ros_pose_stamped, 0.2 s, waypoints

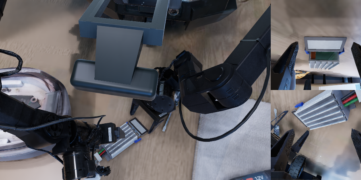R 286 -74 89, -30 28 -91, 13 -94 -33, 87. L 185 13 20, 35 -29 -89, 64 77 0, 76. Camera 518 42 758, -51 -8 -86, -16 99 0
right_pose: {position: {x: 0.2863, y: -0.0743, z: 0.0890}, orientation: {x: -0.974, y: -0.091, z: 0.141, w: 0.154}}
right_gripper: {position: 0.0872}
left_pose: {position: {x: 0.1855, y: 0.0125, z: 0.0199}, orientation: {x: 0.333, y: 0.913, z: -0.079, w: 0.222}}
left_gripper: {position: 0.0760}

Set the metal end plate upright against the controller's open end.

right_pose: {position: {x: 0.2884, y: -0.0757, z: 0.0826}, orientation: {x: -0.971, y: 0.114, z: 0.169, w: 0.125}}
right_gripper: {position: 0.0879}
left_pose: {position: {x: 0.1881, y: 0.0116, z: 0.0166}, orientation: {x: 0.333, y: 0.911, z: -0.081, w: 0.228}}
left_gripper: {position: 0.0764}
